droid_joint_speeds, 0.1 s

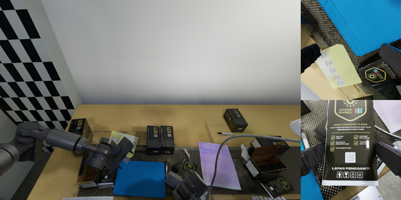R joints 94 -102 -108 -84 -48 81 67, 374 -205 68, 50 -29 -82, -51 -86 -1, 84. L joints 28 68 17 -96 -46 69 22, 470 139 112, 20 -16 -97, -76 60 -26, 96. Torso joints 204. Base. Camera 59 0 953, 75 -1 -66, 0 -100 1

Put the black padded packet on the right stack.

[0.00, 0.02, 0.08, -0.02, 0.14, -0.03, -0.06, 0.30, 0.00, 0.00, 0.00, 0.00, 0.00, 0.00, 0.00, 0.00, 0.000, 0.000, 0.000, 0.00]
